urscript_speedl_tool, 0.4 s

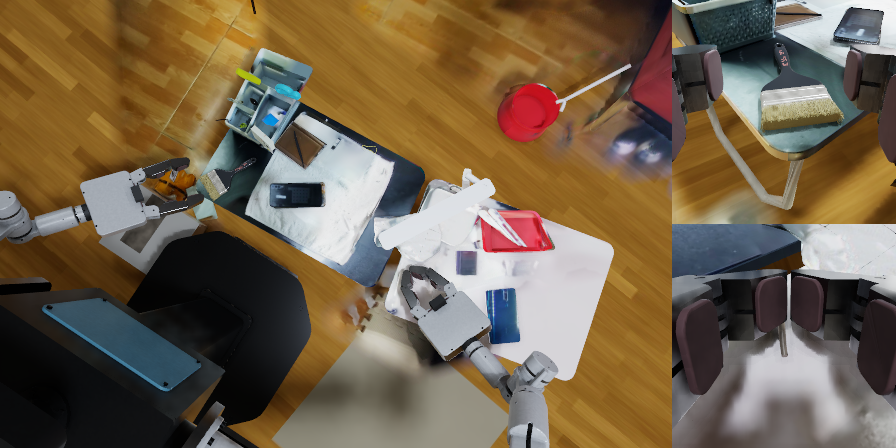R 222 1399 -10, -44 62 65, 84 3 54, 13. L -410 1340 253, 86 34 37, 38 4 -92, 101. Camera 1420, 0 100 9, 100 0 0

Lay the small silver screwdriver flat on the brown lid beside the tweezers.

speedl(in_tool([-0.004, 0.005, 0.000, 0.00, 0.00, 0.00]), a=5) # right
rq_move(225) # right
speedl(in_tool([0.000, 0.000, 0.000, 0.00, 0.00, 0.00]), a=5) # left
rq_move(3) # left
